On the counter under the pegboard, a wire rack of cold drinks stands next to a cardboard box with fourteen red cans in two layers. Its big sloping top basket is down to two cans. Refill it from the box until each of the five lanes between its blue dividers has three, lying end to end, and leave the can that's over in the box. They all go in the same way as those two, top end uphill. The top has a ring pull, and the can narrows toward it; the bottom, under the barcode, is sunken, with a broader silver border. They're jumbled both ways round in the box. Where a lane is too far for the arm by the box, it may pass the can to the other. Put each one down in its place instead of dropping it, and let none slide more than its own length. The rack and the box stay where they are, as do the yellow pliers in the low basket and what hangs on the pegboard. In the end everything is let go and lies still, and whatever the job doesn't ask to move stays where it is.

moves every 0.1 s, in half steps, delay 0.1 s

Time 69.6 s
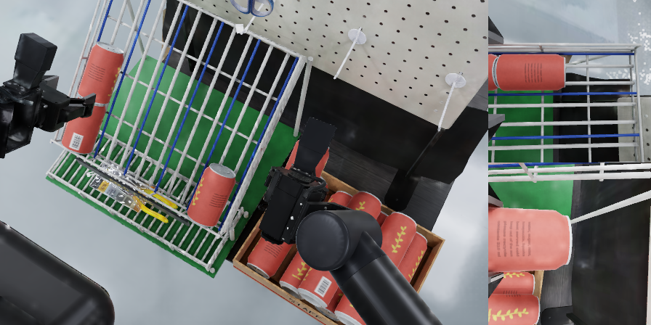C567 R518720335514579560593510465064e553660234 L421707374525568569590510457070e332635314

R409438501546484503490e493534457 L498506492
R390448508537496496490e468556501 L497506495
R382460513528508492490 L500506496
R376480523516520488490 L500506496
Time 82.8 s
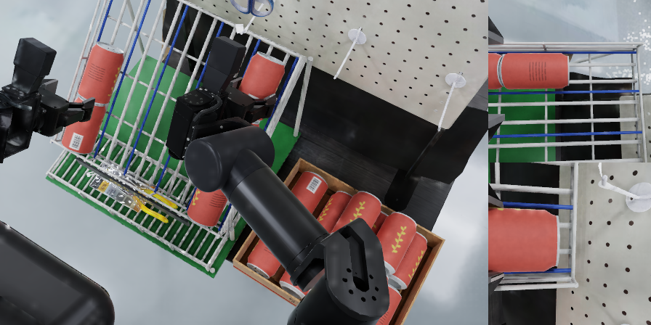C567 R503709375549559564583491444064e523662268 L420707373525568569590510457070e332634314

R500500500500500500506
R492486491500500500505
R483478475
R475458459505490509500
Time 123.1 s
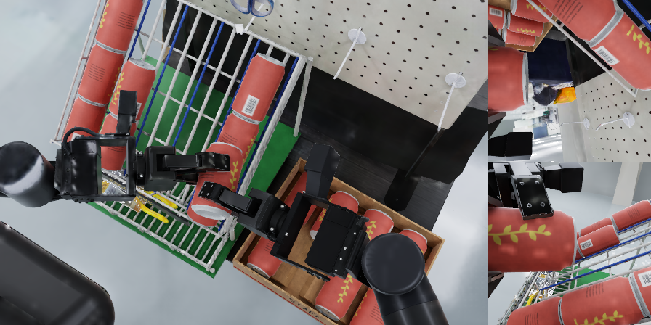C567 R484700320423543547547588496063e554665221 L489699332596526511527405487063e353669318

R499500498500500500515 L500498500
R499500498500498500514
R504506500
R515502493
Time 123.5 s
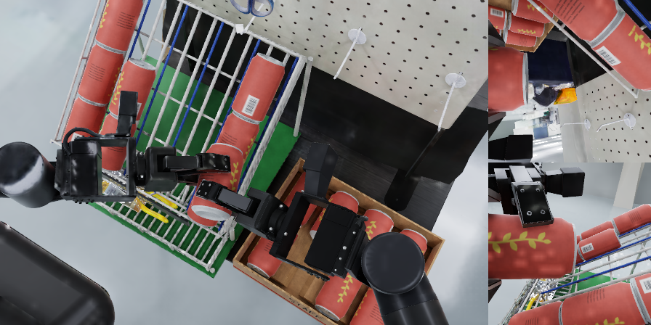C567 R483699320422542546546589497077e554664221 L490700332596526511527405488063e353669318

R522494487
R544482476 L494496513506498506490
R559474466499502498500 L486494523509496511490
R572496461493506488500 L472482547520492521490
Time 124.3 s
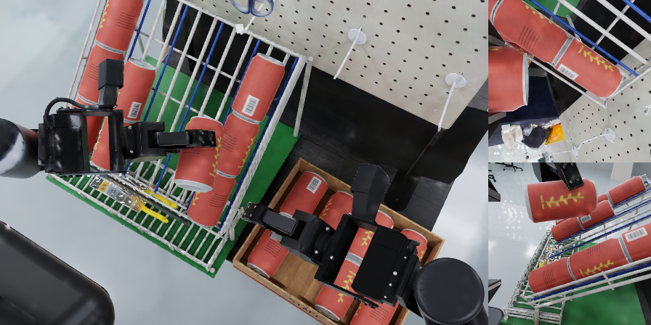C567 R504703309434560546560578483077e559655210 L479697348581551528558423471063e350659322

R533580473480514470500 L451464586536490537490
R520586479481514469500 L451466588536490537490
R515588479480514467500 L452464590536490537490
R505588485483514468500 L450466591536490537490
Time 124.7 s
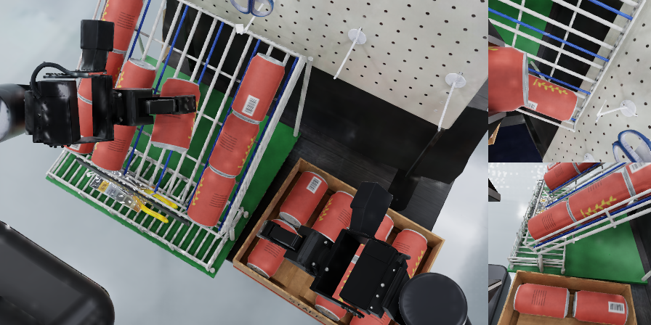C567 R511719306457579543573559466077e558657208 L468692364563562546578452460063e349652325

R498588489486514469500 L450464591537492534490
R492590491488512472500 L447466593537494534490
R490590492488510472500 L447468593539494533490
R490588495488510477500 L452476595536494529490
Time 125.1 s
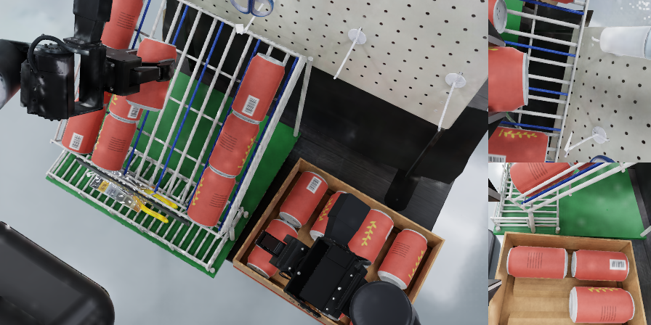C567 R512736306481590539580537454077e555663210 L458686382545561565587484454063e350648328

R488586500491508482500 L457488591531494528490
R492578502493506488500 L473510582524494520490
R492570502495504491500e469540519 L491526573518496515490
R498550504497502495500e477530512 L503536547507500508490
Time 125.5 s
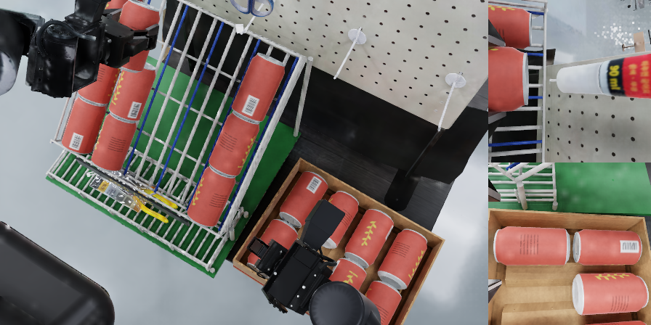C567 R511751308492593537582527449077e550671215 L452688399534554577589507456063e353648330

R496536500 L507528531
R501518502 L505512516
R501510497 L501504506
R500506496
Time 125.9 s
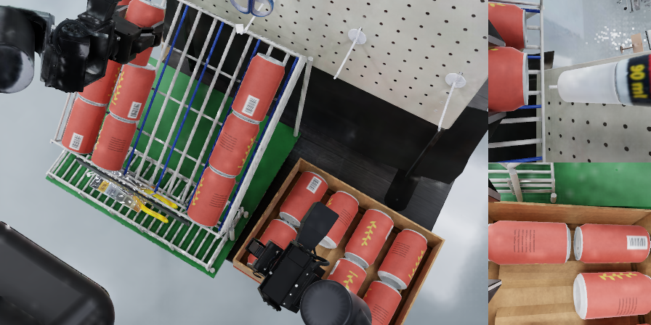C567 R510755308492593536581527448077e548674216 L453691402533554577589508455063e356650331

R500506496
R500506496
R501504497
hold
hold
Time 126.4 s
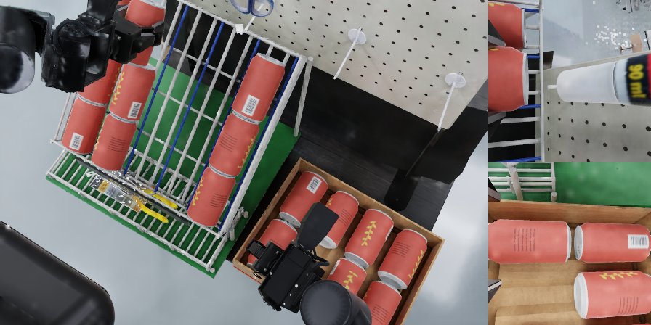C567 R510756308493593536582526448076e546675218 L453691403534554577589508456063e357651331

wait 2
R497524507499500498493 L506518513
R495548515499500498493 L510536524501500502490
R491566520498500501494 L511552530
R493572523 L515556533
R494558518 L511544526
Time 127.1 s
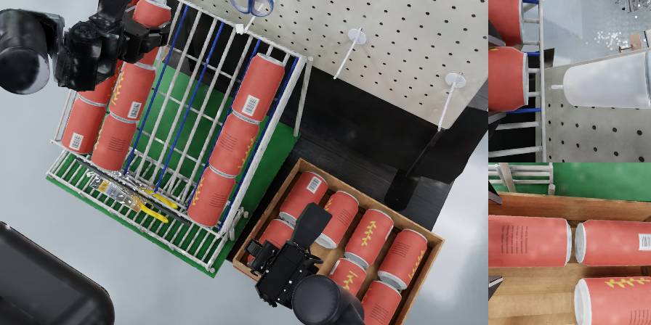C567 R509767312492593535582526448071e543678221 L455700409533553578589509456063e360653332

R498540513 L508532516
R502518508 L502514508
R503504505 L501506502
R503498505
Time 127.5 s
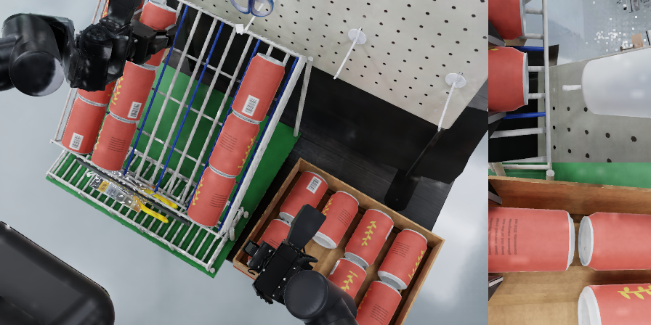C567 R508773313492593535582526448071e540680225 L456703411533554578589509456063e363656332

R503498505
R502498503
R502496503
R502498503
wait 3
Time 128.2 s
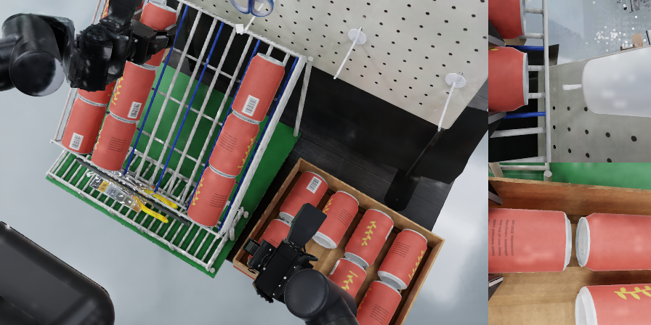C567 R508772313493593535582526448071e540680225 L456704411533554577589509456063e363656332

hold
R500498500500500500460 L500500500500500500514
R500498500500500500460 L499498498500500500508
R500498500500500500460 L493486485500500500506
R500498500500500500460 L490474471
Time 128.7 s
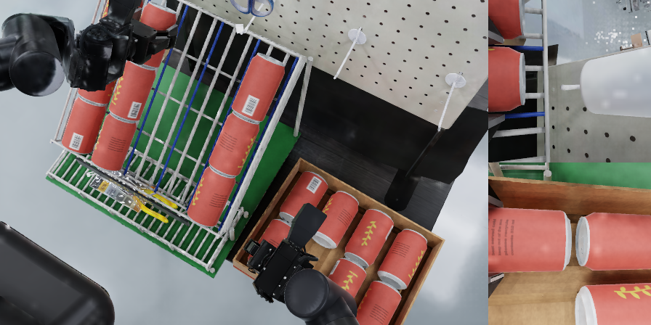C567 R508772313493593535582526448064e540680225 L456702410533554578589508456071e362655332

R502484499500500500460 L479452445502502503500
R504468500 L474438422503504505500
R509436504 L487452409517518516500
R516408507 L500474407527532526500
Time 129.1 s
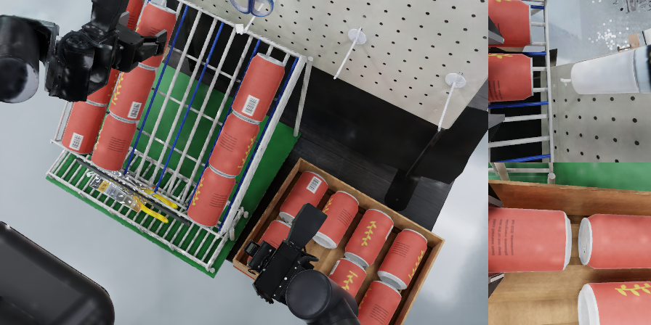C567 R509767312493594533582525448064e543678223 L453691397535550579586516452071e355650330

R518392510 L511502402530540533500
R519388507 L516510406533542536500
R508386509505492501490 L520514406534544533500
R500384512509484504490 L520514409533548531500
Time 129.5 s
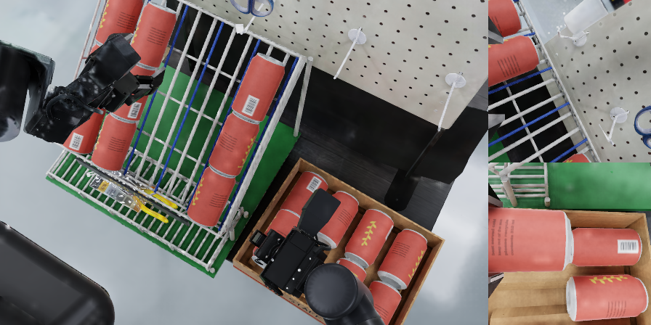C567 R511744312490593534583527451064e550671220 L457691376550538578558552437071e349648327

R484390517511474507490 L520518409532550530500
R474398518514466508490 L518518410534550529500
R461408521510460508490 L518518410532552525500
R455414522504460507490 L516520411529554525500
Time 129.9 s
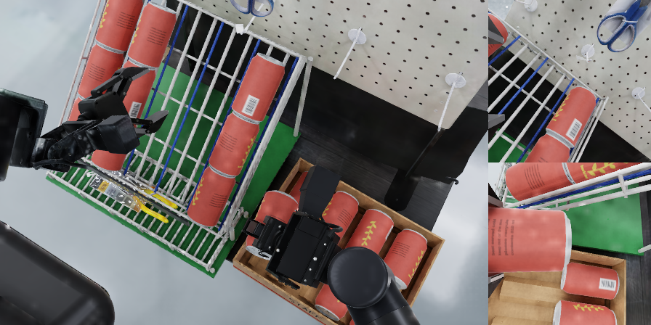C567 R503725313475591534590535475064e553664226 L462693359571531563521577439071e345646325

R447420528496460505490 L515518414528554523500
R441426526490458503490 L515518414530556522500
R439432527488460503490 L512518416529556520500
R442436528487462501490 L511520418526556519500
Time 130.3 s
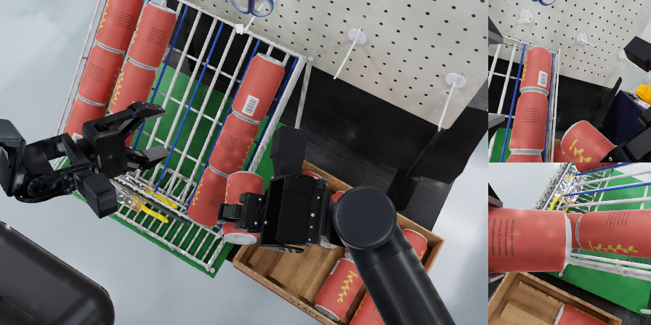C567 R491711317463591517593537499064e550657242 L467695340588531535486589457071e341644322

R451450523487468498490 L509518434522548517500
R460458519489474497490 L507514446520542514500
R475472513492482498490 L506508464515530510500
R482480513495488499490 L502506480509518506500
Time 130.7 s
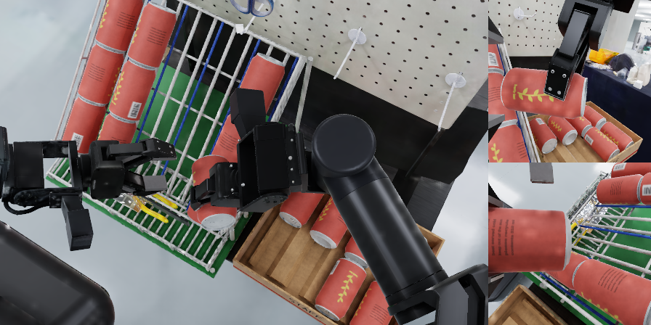C567 R483704319462592504592537512064e545650256 L469697329592535514469592475071e340642321

R494490506497494499490 L501504490504508502500
R498494504
hold
hold
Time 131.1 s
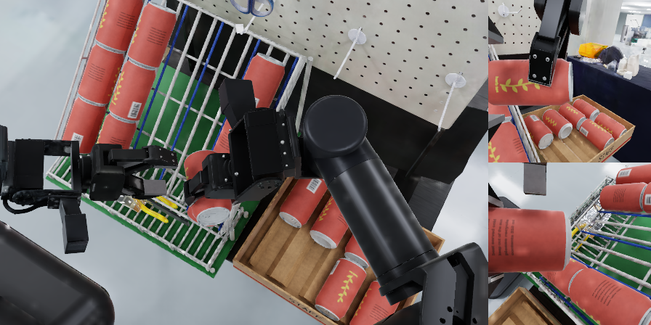C567 R482703320462593502592537513064e543648259 L469697329592536513467592477071e341643322

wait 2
L515508502499500503517
L534518505499498503517
L554522505500500500513
L563526504
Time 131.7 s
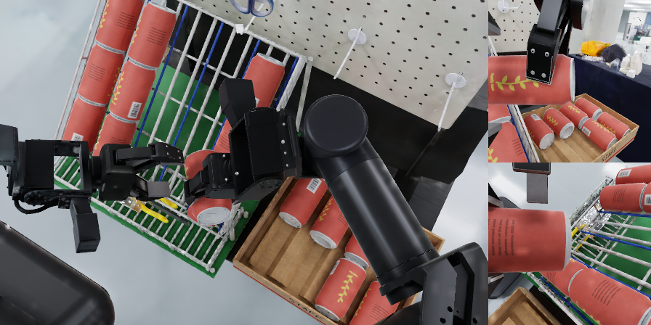C567 R482703320462593502592537513064e543648259 L477701330592537513467591477087e346647325

L554522505
L542516503
L522508501
L507504500
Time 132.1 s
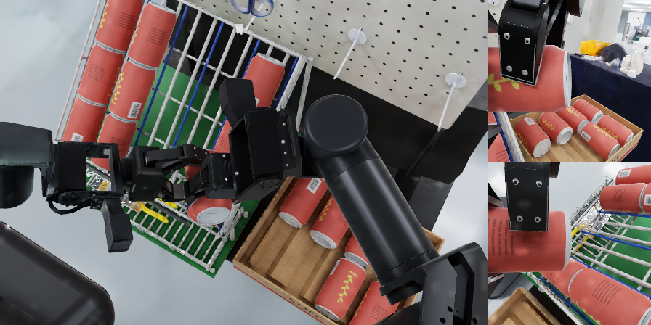C567 R482703320462593502592537513064e543648259 L483704331592537513467592477088e353652328

hold
hold
hold
hold
L501500497500500500460
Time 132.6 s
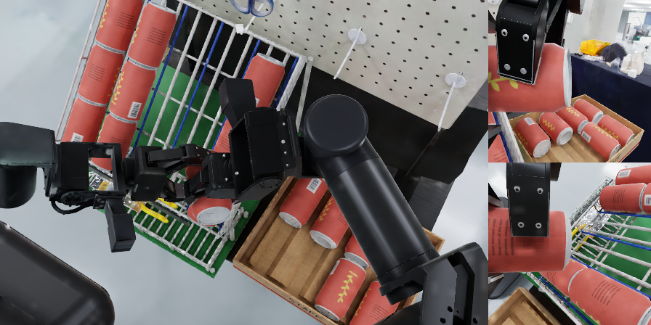C567 R482703320462593502592537514064e543648259 L483704331592537513467592477088e353652328

L502500499500500500460
L502500499500500500460
L500500500500500500460
L500500500500500500460
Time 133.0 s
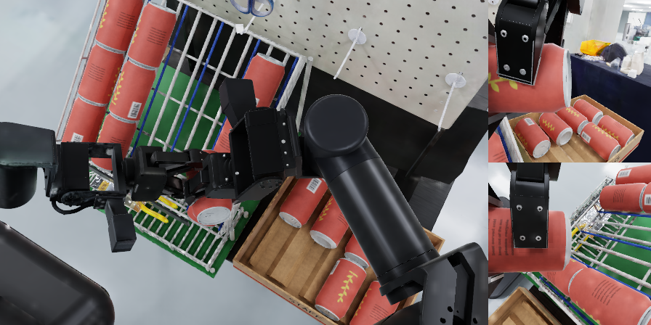C567 R483703320462593502592537514064e543648259 L484704331592537513467592477064e353652328

L500500500500500500460
R500500500500500500514
R500500500500500500514
R500500500500500500513
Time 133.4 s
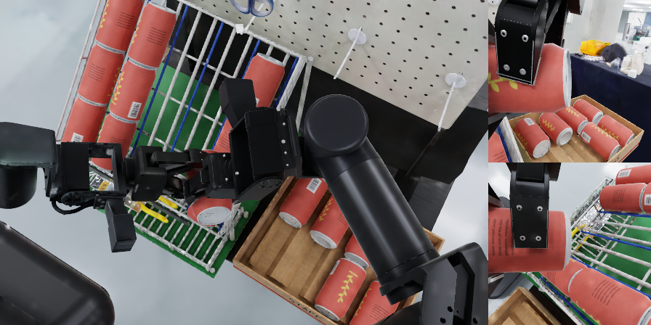C567 R482703320462592503592538514075e543648259 L483705330592537513466591477064e353652328

R503504498
R510488497 L500496500
R515470498
R536442494501504497500 L492500502491492496490
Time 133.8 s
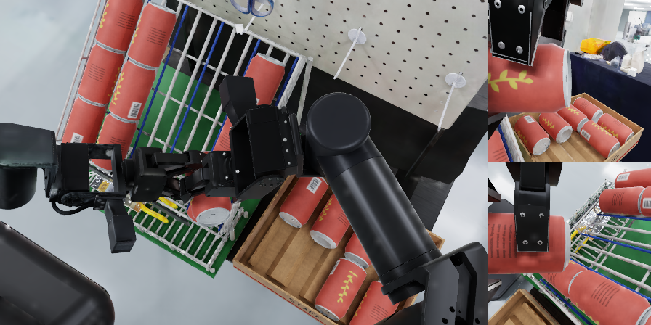C567 R483699320461592502591538513077e545646258 L483704330592537513466591477064e353652328

R551426488503504498500 L484504505481486493490
R578454471513514494500 L465516507463476490490
R594488450518522491500e574488387 L451522508451466485490
R590534441512526488500e560510379 L442528509447458485490
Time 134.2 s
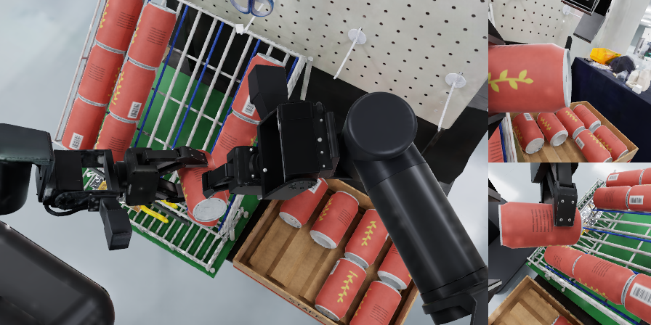C567 R500691314467593515594533505077e554641244 L476707333591533523484582445064e349653325

R578562443506528482500 L441530507445456486490
R566584446502528480500 L441528507445454486490
R562588448499528479500 L441526510446452488490
R557592451498528480500 L441526507450448491490
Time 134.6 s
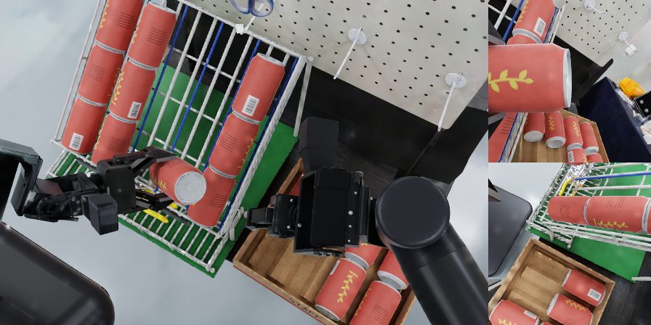C567 R514706305485596523597518486077e561645226 L464713336583538541516554417064e343652320

R555596452495530480500 L441526507451446492490
R552600450493530481500 L445526505452446494490
R549600449493528481500 L444526508454444497490
R548602452492528479500 L448522506456442501490
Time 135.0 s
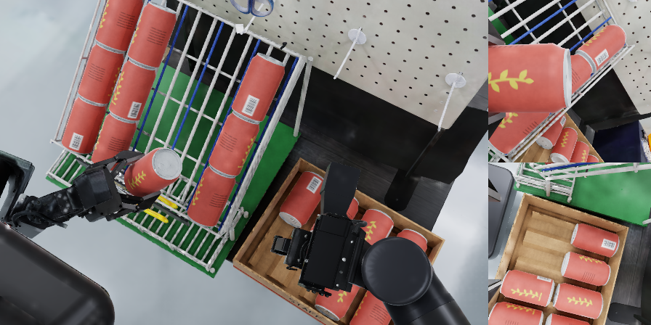C567 R525723299503597523594505467077e561650217 L453718338566551555549526417064e341652318

R545602454492526479500 L449522508458440504490
R541602459492524484500 L458524511462444507490
R541602463493522485500 L463528513463446508490
R533594473495516489500 L479540527471456506490
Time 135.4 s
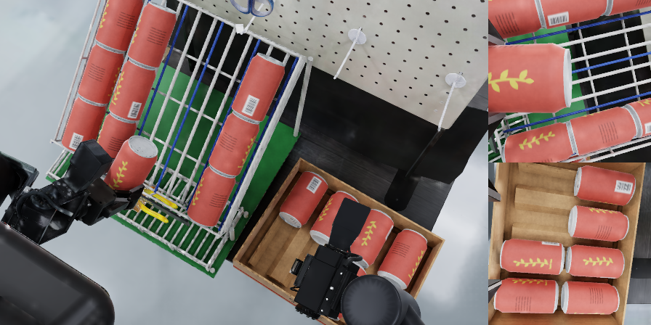C567 R535742293520596518587491451077e559656214 L442725340537572559580508440064e343655318

R524586478496510493500 L492552537479466504490
R516564488496506498500 L501548537489482502490
R511548491 L510536529498494501490
R504524495 L509518515
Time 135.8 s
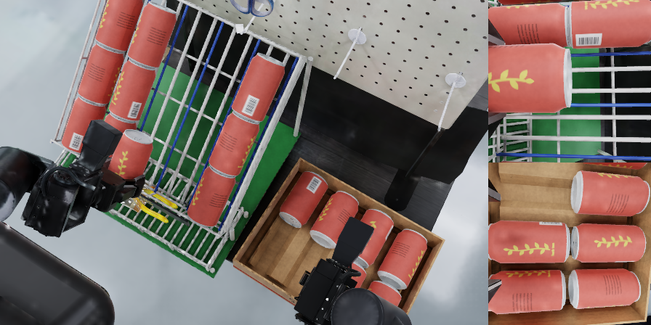C567 R539755291524596516584488447077e556661214 L441734346526578557588505453064e347660319

R500510493 L505506504
R500504496
R500504496e495510496
R500504496e495510496
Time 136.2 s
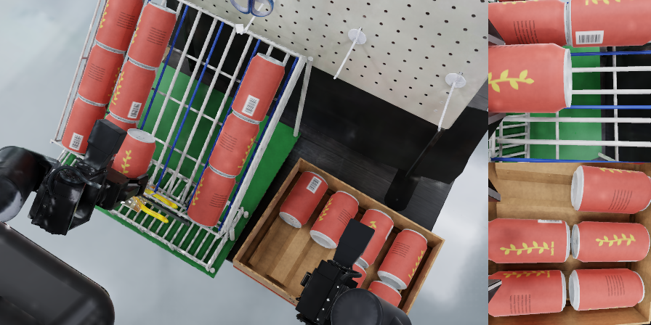C567 R539756290524596515584488447077e556662214 L442735347526578557588506453064e348661320

hold
hold
hold
R504514502499500498493 L505512509501498502490
R508530505499500498493 L508524516504496502490
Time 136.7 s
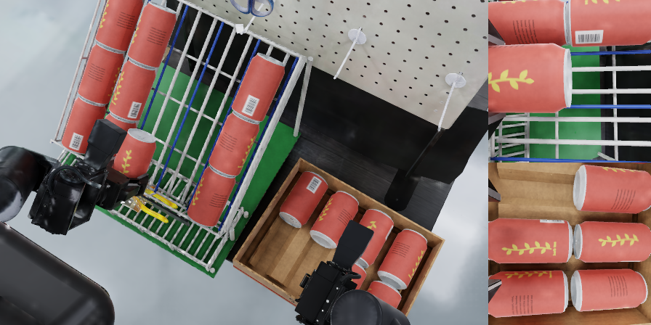C567 R540757291524596515584487447076e555663215 L442735347526578558588506453064e349662320

R509550506500500500494 L511536522505496504490
R511562503 L512546523503496505490
R512560500 L511546522
R512554500 L511540522
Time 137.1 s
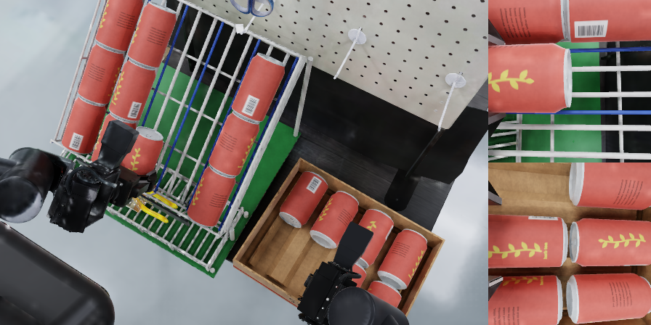C567 R542767292524596516584487447071e553667218 L445743352523577560589509455064e354667320

R507540500 L506528517
R503530498 L505520511
R502516499 L503510505
R501506497
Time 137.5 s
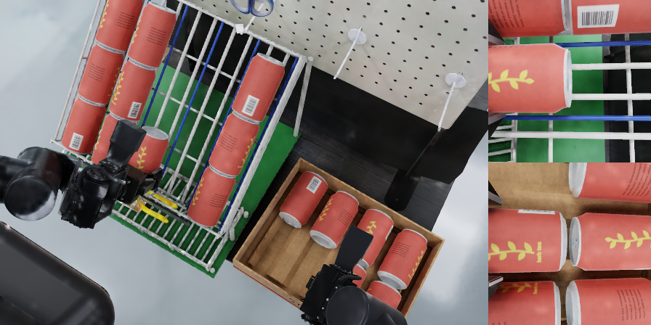C567 R544773293525596515584487447071e551669220 L446747355522577560589509455064e356669320

hold
hold
hold
hold
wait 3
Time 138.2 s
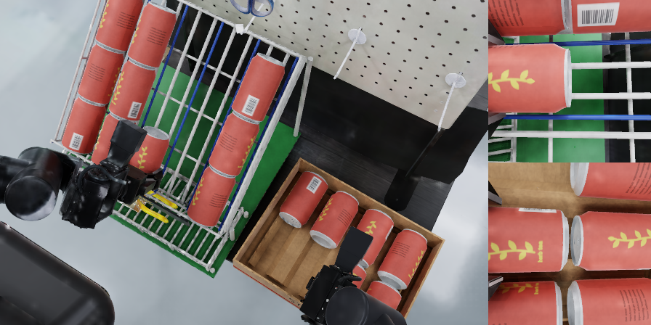C567 R543773292524596515584487447071e551669220 L446747355522577560589509455064e356669320

hold
R500500500500500500460 L500502500500500500514
R500500500500500500460 L500500500500500500507
R500498500500500500460 L493488485498500501505
R500498500500500500460 L488476472
